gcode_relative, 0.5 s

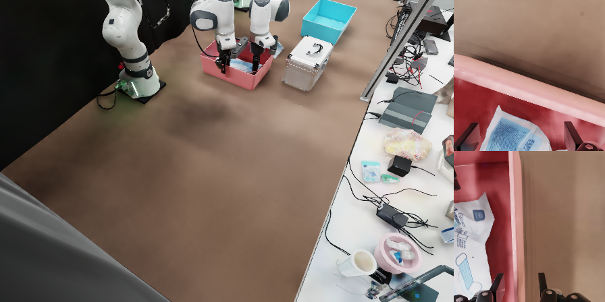R 311 -260 85, 0 8 -100, 0 -100 -8, 39. L 414 -118 26, 3 0 -100, 35 -93 1, 88. Camera 847 -1152 867, -29 49 -82, 86 52 1

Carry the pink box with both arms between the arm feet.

T1 G91 G1 X0.0 Y0.0 Z0.0 A0.0 B0.0 C0.0 S40.0
T2 G91 G1 X-1.6 Y1.8 Z63.9 A-0.2 B-0.1 C-3.1 S52.6
